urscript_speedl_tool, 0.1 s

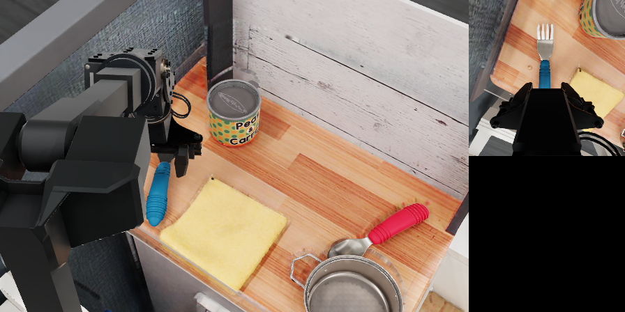R -86 550 398, 0 100 2, 100 0 -7, 44. Camera 601, 0 80 60, 100 0 0

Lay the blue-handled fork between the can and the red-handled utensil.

speedl(in_tool([-0.012, -0.004, 0.016, 0.00, -0.04, 0.00]), a=5)
rq_move(57)
